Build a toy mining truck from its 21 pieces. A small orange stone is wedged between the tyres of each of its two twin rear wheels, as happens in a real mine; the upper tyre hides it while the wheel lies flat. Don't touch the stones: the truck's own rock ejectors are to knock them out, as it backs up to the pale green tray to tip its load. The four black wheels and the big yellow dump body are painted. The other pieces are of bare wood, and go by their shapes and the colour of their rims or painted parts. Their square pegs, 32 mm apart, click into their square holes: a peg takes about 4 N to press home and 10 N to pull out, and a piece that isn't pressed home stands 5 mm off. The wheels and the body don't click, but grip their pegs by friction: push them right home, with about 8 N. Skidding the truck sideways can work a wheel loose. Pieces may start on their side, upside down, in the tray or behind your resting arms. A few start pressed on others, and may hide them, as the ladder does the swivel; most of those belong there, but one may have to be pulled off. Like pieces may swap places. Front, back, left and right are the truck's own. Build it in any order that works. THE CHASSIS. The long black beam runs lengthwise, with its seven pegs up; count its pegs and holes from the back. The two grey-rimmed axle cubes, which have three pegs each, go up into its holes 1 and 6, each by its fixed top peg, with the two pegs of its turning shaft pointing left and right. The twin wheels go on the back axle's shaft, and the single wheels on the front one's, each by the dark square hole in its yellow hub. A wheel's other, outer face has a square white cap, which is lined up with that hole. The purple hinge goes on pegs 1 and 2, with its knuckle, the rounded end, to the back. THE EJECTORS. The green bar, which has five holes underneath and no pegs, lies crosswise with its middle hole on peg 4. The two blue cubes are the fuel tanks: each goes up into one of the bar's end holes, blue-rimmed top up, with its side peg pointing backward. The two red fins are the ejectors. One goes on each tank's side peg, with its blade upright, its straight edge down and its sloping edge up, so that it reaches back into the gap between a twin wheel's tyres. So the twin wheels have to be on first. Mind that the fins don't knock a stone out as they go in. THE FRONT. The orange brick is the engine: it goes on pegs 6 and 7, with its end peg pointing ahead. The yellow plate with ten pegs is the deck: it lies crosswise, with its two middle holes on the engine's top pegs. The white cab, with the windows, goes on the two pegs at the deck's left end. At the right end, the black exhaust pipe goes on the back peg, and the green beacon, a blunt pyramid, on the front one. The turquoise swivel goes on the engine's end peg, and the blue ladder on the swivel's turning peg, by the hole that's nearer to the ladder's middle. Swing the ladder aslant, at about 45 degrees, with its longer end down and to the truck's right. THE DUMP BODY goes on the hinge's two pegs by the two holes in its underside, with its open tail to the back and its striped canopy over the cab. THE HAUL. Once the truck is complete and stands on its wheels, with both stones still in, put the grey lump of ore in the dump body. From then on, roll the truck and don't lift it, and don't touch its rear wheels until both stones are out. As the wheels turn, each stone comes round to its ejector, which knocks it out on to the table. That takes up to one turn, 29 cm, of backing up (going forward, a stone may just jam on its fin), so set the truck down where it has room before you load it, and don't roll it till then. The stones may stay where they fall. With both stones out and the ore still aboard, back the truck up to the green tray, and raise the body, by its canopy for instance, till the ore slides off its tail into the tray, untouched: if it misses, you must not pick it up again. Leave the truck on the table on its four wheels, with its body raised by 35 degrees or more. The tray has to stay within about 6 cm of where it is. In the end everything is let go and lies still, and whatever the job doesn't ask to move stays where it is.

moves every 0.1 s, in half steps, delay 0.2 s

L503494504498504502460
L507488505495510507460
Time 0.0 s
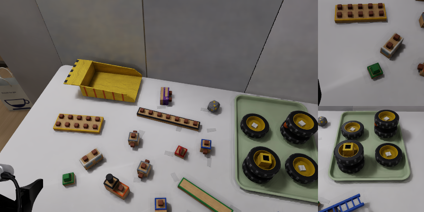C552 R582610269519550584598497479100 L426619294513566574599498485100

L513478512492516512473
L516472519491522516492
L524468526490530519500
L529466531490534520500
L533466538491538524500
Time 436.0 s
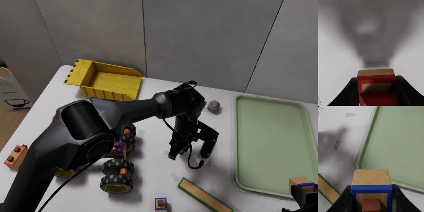C552 R569615292497572569600497508031 L518663340500600502452502413031

R499502504 L496488501
R499502504 L496488501
R501502506 L496488501
R501500506 L496488501
R501500504 L498490500
R499502504 L498494500
R499502504
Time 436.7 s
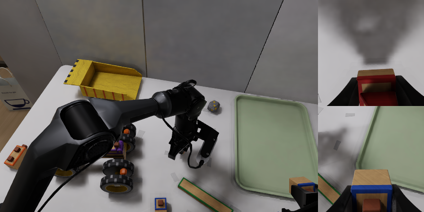C552 R569615292497572569600497508031 L517662340500600502451502413031

R499502504
R501502504
R501502504
R496488509501502504490 L488490502
R491474514502504510490 L475480505501504504490
R483450526506508517490 L450472506502506508490
R474436534505510525490 L428470509502508512490
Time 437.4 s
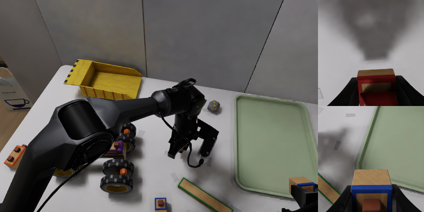C552 R569615292497571570600497508031 L517660340500600503451503413031

R479450527503508522490 L438480507502506512490
R478452523503508522490 L436478507504508509490
R476450521501510526490 L432474506506512509490
R472442524502512530490 L424470506506514507490
R467436527502512536490 L410456511511520506490
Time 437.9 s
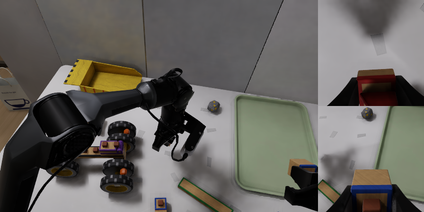C552 R566603296491567574599510503031 L505653342495600505447502415031

R460432531498514541490 L399446513517524505490
R458446533492512540490 L404444512521528502490
R458464533488512539490 L419448511522528499490
R461478531486510532490 L435456510522526497490
R456490534480512533490 L442452508525528495490
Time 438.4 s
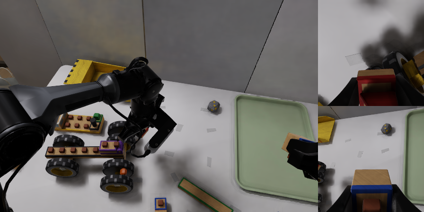C552 R559590302481563575594535494031 L486641343493599515436507424031

R449494539477512536490 L445446510529532494490
R444508543471514537490 L457444507533534491490
R441518541467514536490 L467444507534534489490
R441532539464516532490 L483446506534534489490
R442540537461516531490 L491448504534532487490
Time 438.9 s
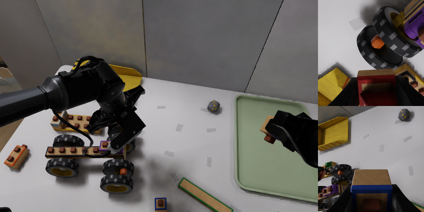C552 R550589308472568568582554480031 L474629343503594535423524442031

R441550533459518527490 L502448500536532486490
R443558530458516525490 L510450498536532484490
R442562526457518521490 L521450492535530482490
R444568526457518519490 L528450488535530480490
R444572524457518517490 L534452485534530478490
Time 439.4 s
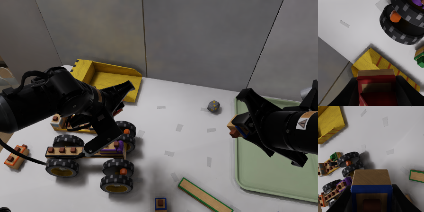C552 R539599315466579551568558455031 L472617342522582554416543468031

R445574522456518515490 L539454480534530477490
R460554515469514509490 L534470485523522483490
R462556512469514507490 L537470480521520481490
R458562515467516507490 L541468473522522477490
R466550511473512506490 L536474476516518480490
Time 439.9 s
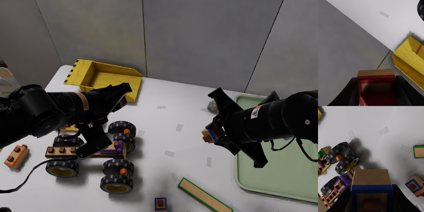C552 R529612319463587533556549433031 L476608339541565564419558494031

R465554509473512506490 L540472469517520476490
R463556510472514504490 L545470462520522471490
R462562512472514504490 L553470450521526465490
R465562509472514502490 L556470445520528461490
R471552508476510503490 L556478437516526458490
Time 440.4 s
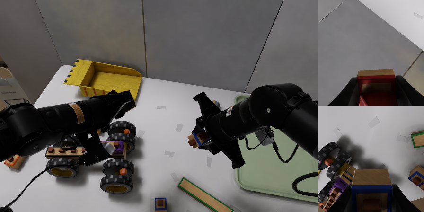C552 R522623321463591520548537421031 L482603333559548565429569513031

R475542507480508502490 L555484433511526455490
R482528504488504501490 L554508436503522458490
R490516500492504500490 L551526442496516462490
R493508497 L544534456493512469490
R496506499 L536548468487506478490
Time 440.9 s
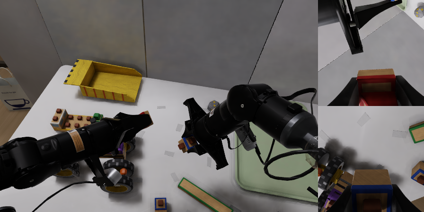C552 R518632323463592511543528414031 L492602319580524555454583531031

R496506499 L531566473483504487490
R496506499 L524566479482500492490
R498506498 L517560484484498493490
R498508498 L514554489487498497490
R497508496 L511550492487496499490
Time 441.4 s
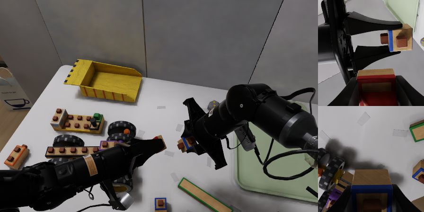C552 R518632323463592512542528413031 L499614312585520548464589527031

R497508496 L507538494490496500490
R497508496 L509528504492496500490
R497508496 L512524510494498499490
R497508496 L513520512
R498506498 L515514511
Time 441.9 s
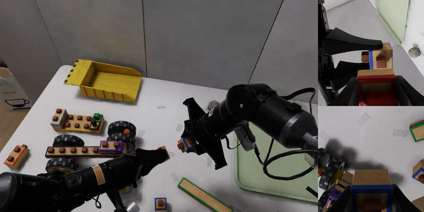C552 R518632323463592511542528413031 L501622311585524547462590521031

R498504498 L514510509
L517506511
L517504513
L517502513
L512500510
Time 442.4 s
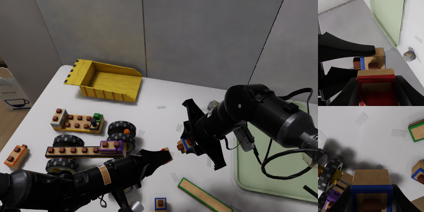C552 R517632322463592510542526413031 L503625312584526547462590519031

L508498507
L505498505
L505500505
L505500505
L505498505
